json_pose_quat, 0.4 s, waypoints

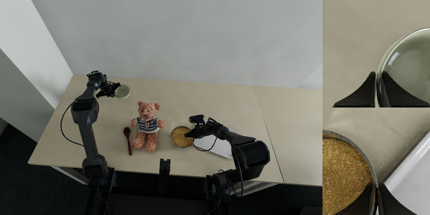R 255 -178 62, 28 26 -93, 36 -92 -15, 5. L 483 346 91, 26 -12 -96, 49 -84 24, 5. Camera -195 -11 961, 57 3 -82, 7 -100 1
{"right": {"position": [0.255, -0.178, 0.062], "rotation": [0.104, -0.967, -0.166, -0.161], "gripper": 0.005}, "left": {"position": [0.483, 0.346, 0.091], "rotation": [0.095, 0.952, 0.267, 0.112], "gripper": 0.005}}

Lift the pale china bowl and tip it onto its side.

{"right": {"position": [0.254, -0.179, 0.059], "rotation": [0.105, -0.968, -0.165, -0.155], "gripper": 0.024}, "left": {"position": [0.482, 0.341, 0.100], "rotation": [0.093, 0.953, 0.255, 0.135], "gripper": 0.000}}
